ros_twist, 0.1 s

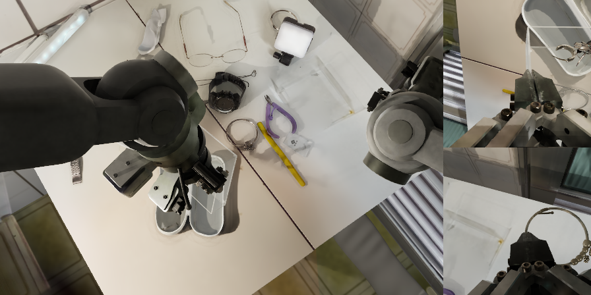R 543 -344 137, 55 -31 -78, -50 -87 -1, 3. L 379 -34 137, -3 -30 -95, 69 68 -23, 2. Camera 159 -20 841, 38 -2 -92, 1 -100 3

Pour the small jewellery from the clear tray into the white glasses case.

right_twist: {linear: {x: 0.000, y: 0.000, z: 0.000}, angular: {x: 0.00, y: 0.00, z: 0.00}}
right_gripper: {position: 0.000}
left_twist: {linear: {x: 0.000, y: 0.000, z: 0.000}, angular: {x: 0.00, y: 0.00, z: 0.00}}
left_gripper: {position: 0.000}
